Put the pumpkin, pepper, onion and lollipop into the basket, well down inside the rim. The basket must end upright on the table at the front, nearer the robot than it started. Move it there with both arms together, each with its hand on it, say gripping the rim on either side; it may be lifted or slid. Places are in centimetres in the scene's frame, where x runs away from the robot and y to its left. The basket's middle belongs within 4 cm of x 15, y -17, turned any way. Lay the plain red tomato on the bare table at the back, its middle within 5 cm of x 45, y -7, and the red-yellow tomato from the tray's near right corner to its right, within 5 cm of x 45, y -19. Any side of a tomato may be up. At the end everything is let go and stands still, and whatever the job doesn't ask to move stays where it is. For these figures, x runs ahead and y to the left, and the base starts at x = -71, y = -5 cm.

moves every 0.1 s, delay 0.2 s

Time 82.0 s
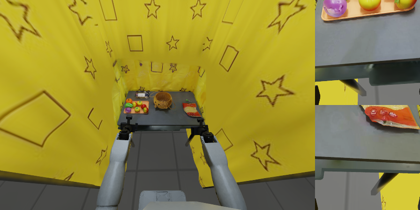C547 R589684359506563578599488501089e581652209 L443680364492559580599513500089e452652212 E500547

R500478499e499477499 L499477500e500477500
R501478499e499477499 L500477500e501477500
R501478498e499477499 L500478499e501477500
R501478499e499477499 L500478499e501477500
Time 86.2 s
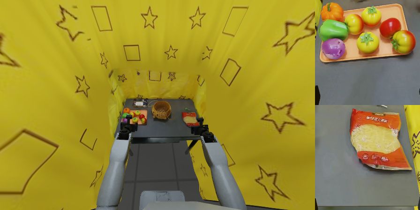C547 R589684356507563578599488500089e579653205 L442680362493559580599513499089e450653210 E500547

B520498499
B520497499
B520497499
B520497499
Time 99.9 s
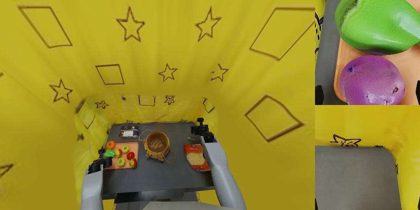C546 R589685360506563578599488502089e582654209 L394723298481589542597509524082e456651183 E500547

L509480485503500499500
L506486489502500500500
L503493495
L501497498
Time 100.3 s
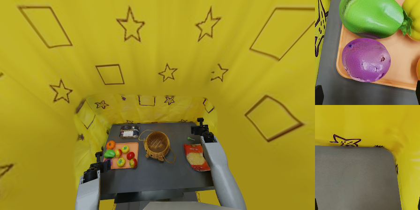C546 R589685360506563578599488502089e582654209 L398715292483587546597507523082e460649174 E500547

hold
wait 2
L497506503
L495514506499500499500
L492528514496500499500
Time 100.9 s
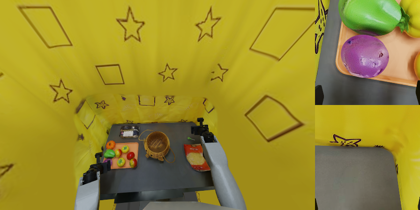C546 R589685360506563578599488502089e582654209 L398715291483587546597507524082e460649175 E500547

L489536519494500499500
L488534522494500499500
L490530521495500499500
L493523514496500500500
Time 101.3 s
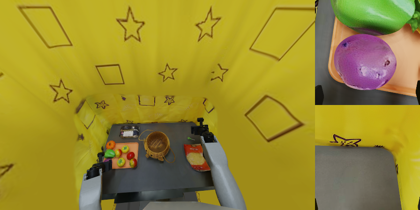C546 R589685360506563578599488502089e582654209 L395729296485591539597505524082e457651183 E500547

L495517510497500500500
L497510506
L497506505
L497502503499500501460
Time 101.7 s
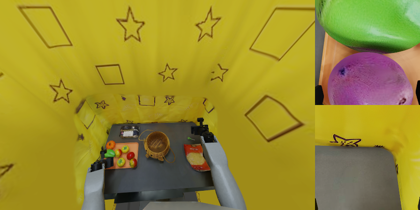C546 R589685360506563578599488502089e582654209 L394737300486593535597505524082e454653191 E500547

L498500501499500501460
L499498502500501500460
L498498501500501500460
L497497501500500501460
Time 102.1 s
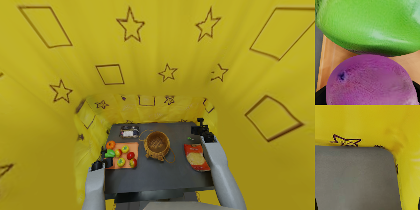C546 R589685360506563578599488502089e582654209 L393738300486593535597506525068e454653193 E500547

L498498500500500501460
hold
hold
hold
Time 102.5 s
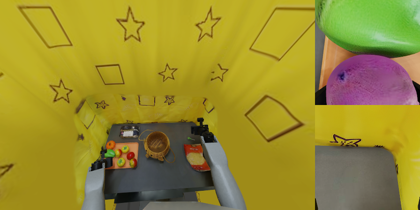C546 R589685360506563578599488502089e582654209 L393738300485593535597506524068e453653191 E500547

hold
L502488496502500500490
L503478492505500501490
L507462485506501501490
L512454479506501501490
L527451486506507502490
L538452497506512503490
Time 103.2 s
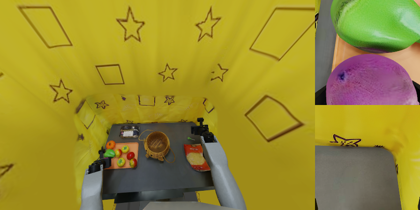C546 R589685360506563578599488502089e582654209 L395724297484589542597507523068e455651183 E500547

L555460511505518502490
L561466521503522502490
L561467527503524502490
L557466528504524502490e471496502
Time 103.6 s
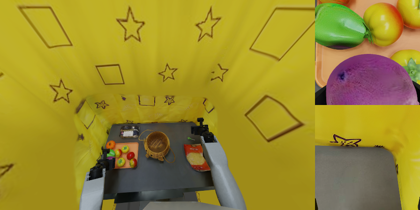C546 R589685360506563578599488502089e582654209 L416710300493586550600507501068e455647172 E500547

L557469527502526501490
L558471528501527500490
L560472531500531499490
L558472533499533500490
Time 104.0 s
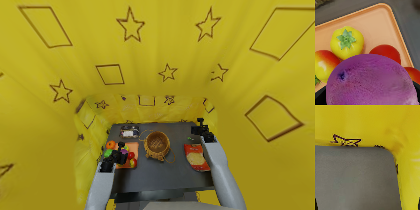C546 R589685360506563578599488502089e582654209 L442700310513585551594507466068e442646175 E500547

L559477533496535501490e447497567
L561478535494539503490e450495585
L564482536490542507490e452490604
L569483537488546511490e458484624
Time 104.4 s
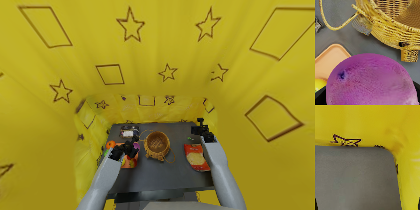C546 R589685360506563578599488502089e582654209 L463693318532586540574504433068e426646190 E500547

L571485537487550517490e466478639
L575486539486555523490e479472654
L571487539488556524490e490470650
L569487539490557525490e500469647
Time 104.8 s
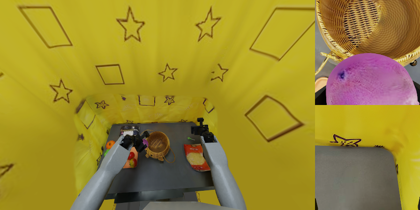C546 R589685360506563578599488502089e582654209 L479691324538589525553501415068e420645210 E500547

L560488536492553523490e505470633
L551489533494548522490e508471618
L537489529495540520490e507473600
L525490526497532517490e505475582
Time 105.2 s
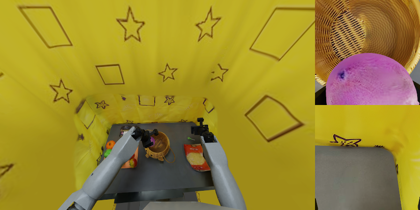C546 R589685360506563578599488502089e582654209 L492690328536593511529500404068e419643228 E500547

L516490522498525514490e504479565
L508491519499517511490e503483547
L503491515500510507490e502488530
L500492511501503502490
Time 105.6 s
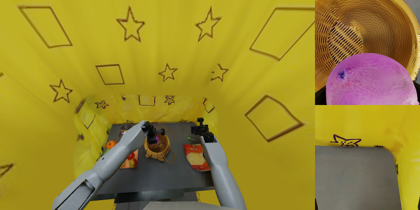C546 R589685360506563578599488502089e582654209 L498690332525597499503498400068e420640243 E500547

L499497503
hold
hold
hold
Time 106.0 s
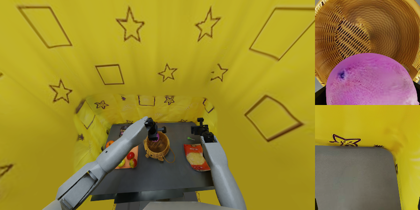C546 R589685360506563578599488502089e582654209 L498687335523597500501500400068e421637249 E500547

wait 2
L501507498500502503490
L502516495499505506490
L503531492497509512490
L503539492497510515490
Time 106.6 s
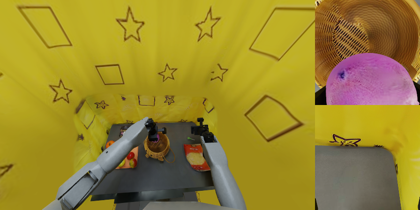C546 R589685360506563578599488502089e582654209 L498692333519598498497499400068e422638250 E500547

L503541500498507513490
L500541505498504510490
L494544507498501509490
L491545509499500509490
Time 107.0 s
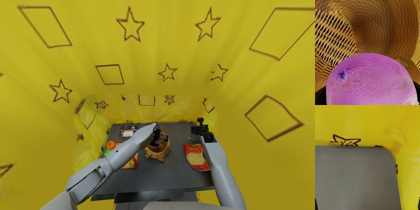C546 R589685360506563578599488502089e582654209 L498710330500600492487492401068e427638254 E500547

L493540507499500508490
L495536505498500507490
L499525504499500505490
L501515505500500503490
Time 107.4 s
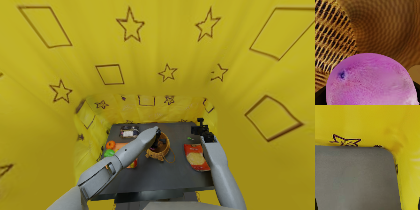C546 R589685360506563578599488502089e582654209 L492727332488599489489488401068e435640256 E500547

L501508504
L500505504500500502490
L500501503500500501516
L502498503500500500516
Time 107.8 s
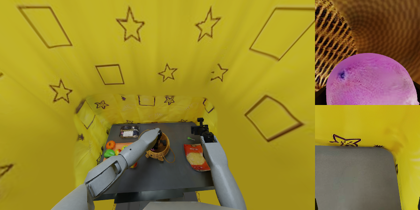C546 R589685360506563578599488502089e582654209 L492733333485598489489487401068e440640258 E500547

L503497502500500500515
L502497502
L503497502
L502497502
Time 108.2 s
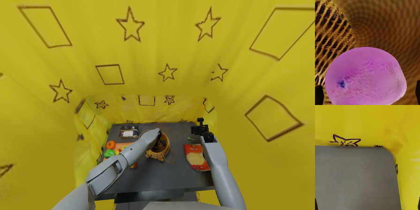C546 R589685360506563578599488502089e582654209 L492733333484598489489487401082e441640258 E500547

L501498501
L501498501
hold
hold
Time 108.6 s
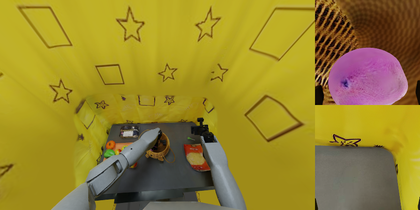C546 R589685360506563578599488502089e582654209 L493733334484598489489487401082e441640258 E500547

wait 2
L502489499501500498500
L504479498501500496500
L508465496501500493500
L504456495502499491500
L502451495502499490500
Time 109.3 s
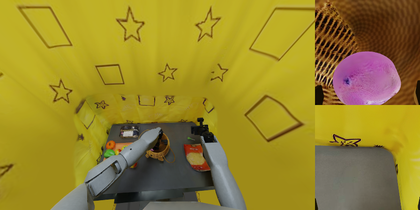C546 R589685360506563578599488502089e582654209 L497725333490599490487489401082e437640257 E500547

L503451493502499490500
L501451493502499493500
L498450494501500495500
L481460497501492497500
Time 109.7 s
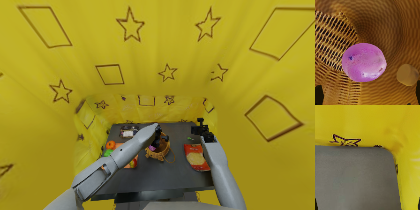C546 R589685360506563578599488502089e582654209 L500705331503600493487494401082e427638254 E500547

L465471500503484498500
L444487501505474496507
L433503493506468492507
L428512488509463487505e484519410
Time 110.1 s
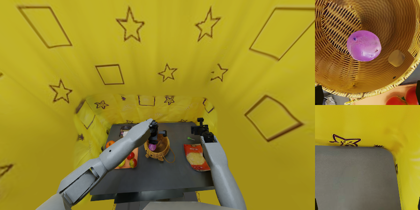C546 R589685360506563578599488502089e582654209 L490690334510600500505500400085e418636248 E500547

L423514487513459483500e504527390
L414514489519452483500e525532379
L400516490523445484500e547536370
L380521490526436488500e568537368
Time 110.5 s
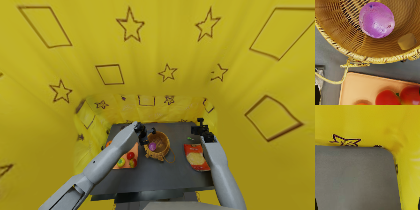C546 R589685360506563578599488502089e582654209 L476693333518598511531505405088e415640232 E500547

L363527487527429491500e591537372
L348535482526422495500e613536384
L337542476524417499500e631532403
L328549471521412501500e644527429
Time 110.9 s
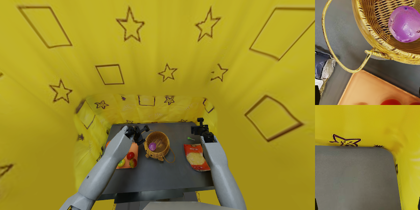C546 R589685360506563578599488502089e582654209 L464692339521592533558515420088e425647217 E500547

L318556468519406503500e651521457
L311562465517402502500e650514484
L304569461514397502500e645508510
L308575455511398500500e632503526
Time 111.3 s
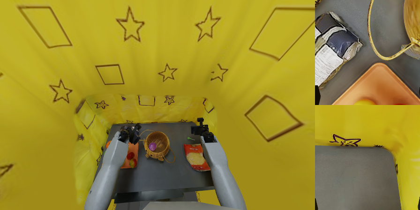C546 R589685360506563578599488502089e582654209 L449693343511586549580522444088e443652209 E500547

L314579451508399498500e617498540
L330579447505406496500e598495544
L350577446502414495500e579493547
L380571446500427494500e560493541
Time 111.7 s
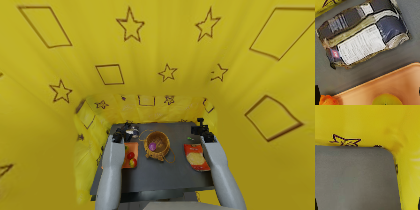C546 R589685360506563578599488502089e582654209 L426696346490581557594526480088e461654211 E500547

L417562449498445494500e541493532
L458546462497466494500e526494521
L491525481497485496500e515496510
L507506500
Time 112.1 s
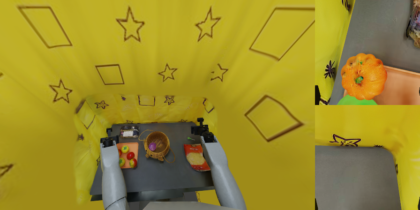C546 R589685360506563578599488502089e582654209 L393712332460581542589523540089e474654219 E500547

L504496505
L499496502
L499498499
L499499499
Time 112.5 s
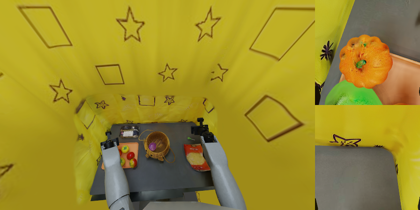C546 R589685360506563578599488502089e582654209 L396714333461582542589521541089e477653221 E500547

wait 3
L496506501
L492513502
L486526505496499498500
L481533508493499497500
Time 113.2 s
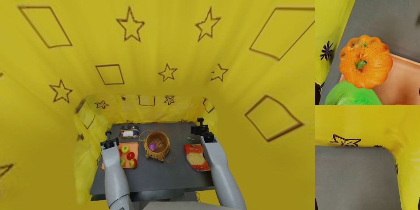C546 R589685360506563578599488502089e582654209 L395717332462583541589521541089e476653223 E500547

L481531512493498497500e470496529
L482526514493498497500e471495529
L486520509494499498500
L490514509496500498500
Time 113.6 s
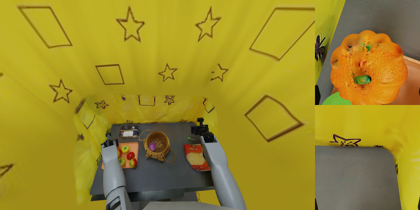C546 R589685360506563578599488502089e582654209 L389731334464588531588521542089e468652231 E500547

L494507507498500499500
L497506504498500499500
L498503501499500500460
L499500501499500500460
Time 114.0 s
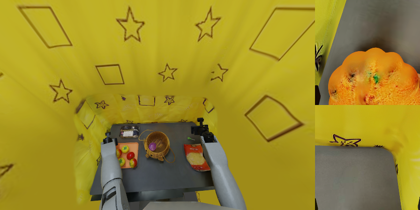C546 R589685360506563578599488502089e582654209 L386735338466590528589521541089e463651237 E500547

L500499500500500500460
L500500500500500500460
L500500499500500500460
hold
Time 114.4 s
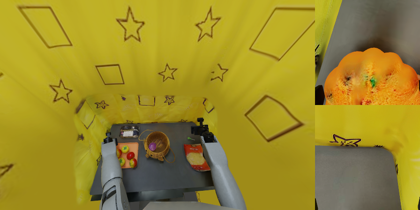C546 R589685360506563578599488502089e582654209 L387735337467590527589521541081e463651237 E500547

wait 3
L499488500504501502490
L499478500508501504490
L501460500509502505490
L508450499508503503490
L526448500509508501490
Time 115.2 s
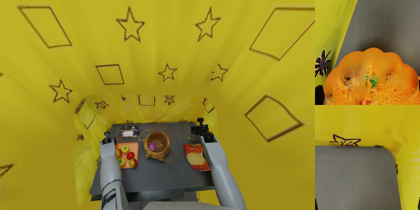C546 R589685360506563578599488502089e582654209 L384727337463586534588522542081e465652232 E500547

L542452501510513501490
L561464498508516499490
L570475493505518498490
L573479493504518497490e500500454
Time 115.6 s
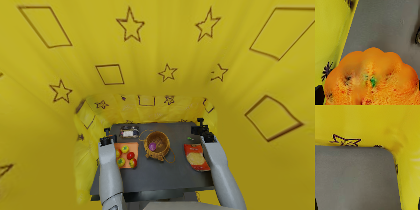C546 R589685360506563578599488502089e582654209 L399708339469580551594517530081e469654218 E500547

L570477495504518498490e495499459
L568476496503518498490
L563477495503518500490
L565478497503519500490
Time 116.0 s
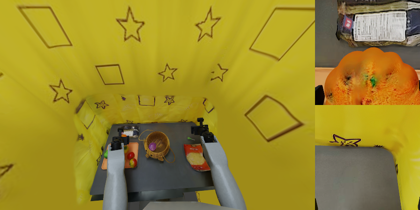C546 R589685360506563578599488502089e582654209 L431701338489579560599511505081e471654203 E500547

L570480498503520499490
L568483498502519501490
L566485499501519503490
L568487499501519504490
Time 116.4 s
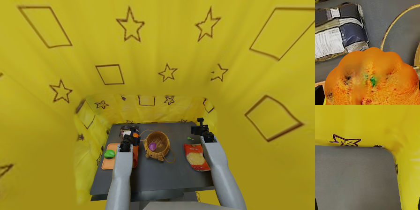C546 R589685360506563578599488502089e582654209 L459694338505577564597511479081e468654196 E500547

L567488500502519504490
L562489501504517504490
L558490502506516504490
L548493502507514504490e507499502
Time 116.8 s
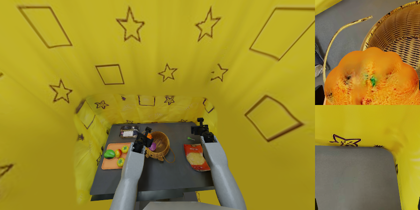C546 R589685360506563578599488502089e582654209 L487691337519576562588515455081e465654195 E500547

L541494502507511503490e510499500
L527496501505507501490
L522495500504505500490
L511496500502503500490
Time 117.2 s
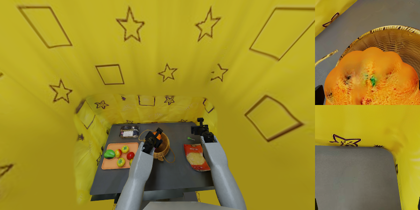C546 R589685360506563578599488502089e582654209 L502689337525572565579524444081e465654196 E500547

L503496501
L500496502
L501496502
L501496501
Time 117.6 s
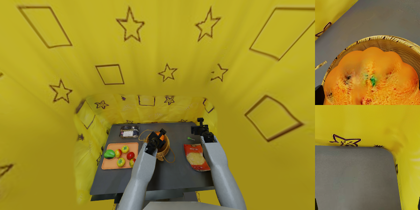C546 R589685360506563578599488502089e582654209 L506689337527571565577524441081e465654196 E500547

L501497501
L501498500
L500498500
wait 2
L499508502
L499517503500499501490
L497533505
L499543507500498500490
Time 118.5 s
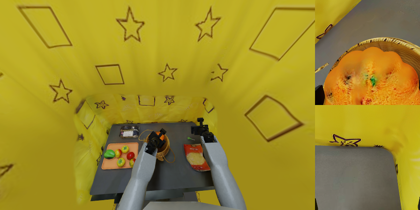C546 R589685360506563578599488502089e582654209 L505692338526571566577526442081e466654197 E500547

L501546511
L503545513
L505542515
L503541517
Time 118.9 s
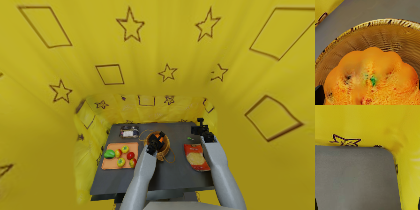C546 R589685360506563578599488502089e582654209 L505710341525571566578526443080e469654200 E500547

L503537515e498500526
L503533513e495500525
L502523510
L498515508
